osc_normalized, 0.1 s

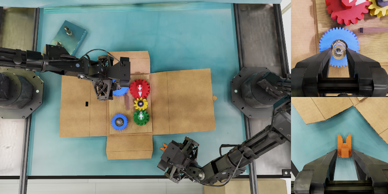R -226 -127 20, 26 39 -88, 85 -52 2, 24. L 30 78 66, 2 -34 -94, -100 -1 -2, 24. Camera -160 -29 823, 18 0 -98, 0 -100 0

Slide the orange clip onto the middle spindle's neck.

[0.000, 0.000, 0.000, 0.000, 0.000, 0.000, 0.23, -0.002, 0.000, -0.010, 0.000, 0.000, 0.000, 1.00]
